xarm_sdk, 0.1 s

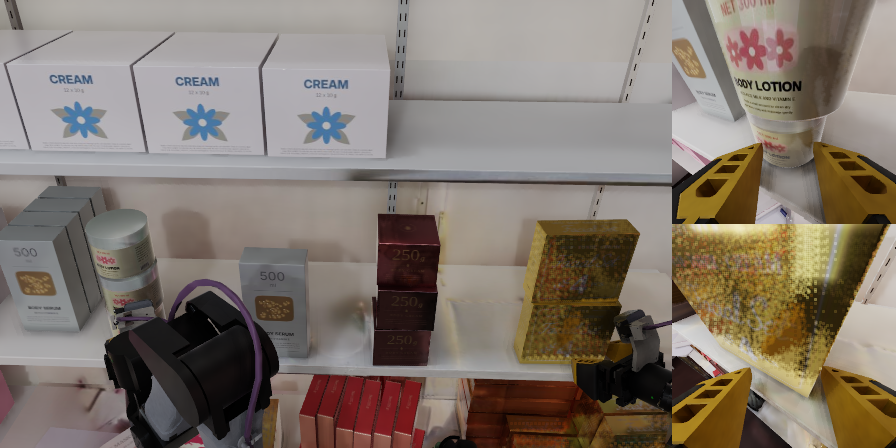R 323 -266 22, 82 50 -28, 52 -86 -1, 65. L 326 473 35, 90 40 -13, 41 -91 -1, 45. Camera -348 123 662, 86 3 -51, 4 -100 0
right.set_servo_cartesian([323.4, -265.5, 22.0, -178.3, -74.0, 29.5])
right.set_gripper_position(593)
left.set_servo_cartesian([326.4, 473.5, 34.6, -174.3, -82.2, 18.3])
left.set_gripper_position(415)

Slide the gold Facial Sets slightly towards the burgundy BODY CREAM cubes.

right.set_servo_cartesian([308.4, -246.7, 19.0, -172.0, -73.1, 24.5])
right.set_gripper_position(588)
left.set_servo_cartesian([331.0, 475.5, 33.4, -179.1, -81.8, 23.4])
left.set_gripper_position(413)
